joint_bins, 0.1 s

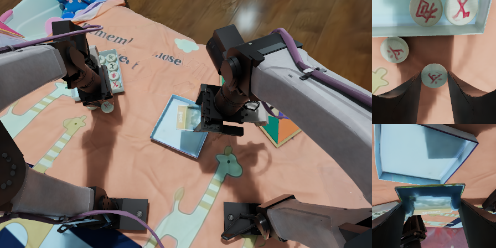R joints 24 88 63 -61 -10 115, 241 -32 135, 0 19 -98, -100 2 0, 70. L joints 10 98 58 -34 -3 -7, 314 261 62, 27 10 -96, 30 -95 -1, 35. Camera 49 -11 601, 35 3 -94, 4 -100 -2

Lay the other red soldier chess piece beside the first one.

128 128 128 128 128 128 189 128 128 128 128 128 128 83
